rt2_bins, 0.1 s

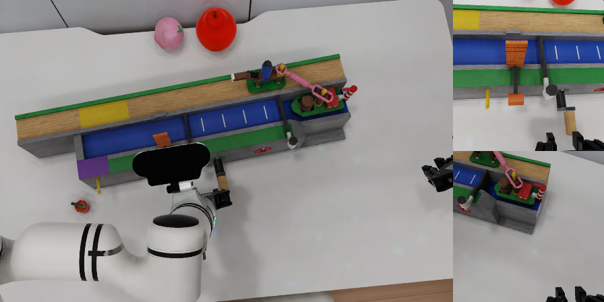R 292 -315 171, 31 14 -94, 41 -91 0, 19. L 296 66 129, 32 -9 -94, 6 -99 12, 28. Camera 165 48 932, 25 -3 -97, -12 -99 0

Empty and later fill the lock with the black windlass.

0 128 128 128 128 128 128 180 129 125 127 126 130 127 141
